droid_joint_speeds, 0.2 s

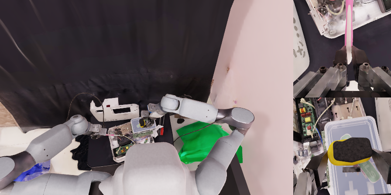R joints 26 46 -66 108 53 -41 -41, 387 30 174, -5 53 -85, 100 8 0, 64. L joints 80 25 -26 -122 -30 14 46, 337 306 136, 11 -19 -98, -98 14 -14, 8. Camera -2 15 1212, 49 -2 -87, -6 -100 -1

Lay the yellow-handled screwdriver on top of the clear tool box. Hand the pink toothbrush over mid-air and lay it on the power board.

[0.01, 0.12, -0.19, -0.10, 0.16, 0.08, 0.26, 0.56, 0.01, 0.00, -0.01, 0.00, 0.00, 0.00, 0.00, 1.00]
